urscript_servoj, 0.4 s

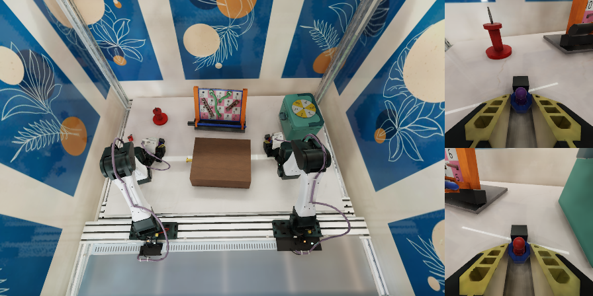R joints 5 123 32 70 -9 -3, 438 -245 15, 90 23 -36, 24 -97 -1, 28. L joints 16 122 31 68 29 12, 426 335 17, 90 -26 -35, -27 -96 0, 28. Camera -146 7 973, 50 0 -87, -2 -100 -1
servoj([0.0801, 2.1391, 0.5596, 1.2142, -0.1651, -0.0531]) # right
rq_move(178) # right
servoj([0.2753, 2.1322, 0.5494, 1.1791, 0.5120, 0.2181]) # left
rq_move(177) # left

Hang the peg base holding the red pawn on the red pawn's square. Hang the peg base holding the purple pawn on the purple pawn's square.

servoj([0.1211, 1.9275, 0.6915, 1.0002, -0.0910, -0.0077]) # right
rq_move(255) # right
servoj([0.2164, 1.9001, 0.6657, 0.9648, 0.4303, 0.1758]) # left
rq_move(255) # left
